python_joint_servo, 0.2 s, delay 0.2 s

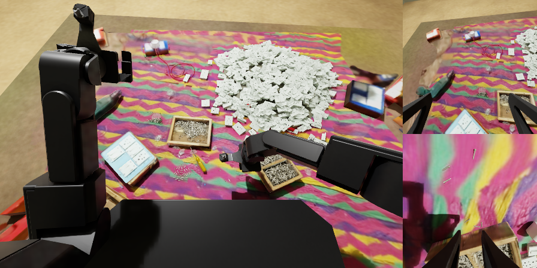R joints -35 25 76 -66 -19 38 52, 460 -141 77, 2 0 -100, 100 3 2, 26. L joints 17 -11 1 112 4 -1 -73, 604 266 446, 83 9 -55, 1 -99 -15, 99. Torso joints 329. Base. Camera 219 24 751, 49 1 -87, 0 -100 -1
right.servo_j([-0.604, 0.432, 1.321, -1.161, -0.337, 0.659, 0.902])
right.gripper.move(0.026)
left.servo_j([0.301, -0.196, 0.017, 1.962, 0.066, -0.025, -1.278])
left.gripper.move(0.099)
torso.move(0.329)
base.move(0.000, 0.000, 0.000)

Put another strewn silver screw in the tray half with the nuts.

right.servo_j([-0.593, 0.306, 1.320, -1.090, -0.403, 0.543, 0.978])
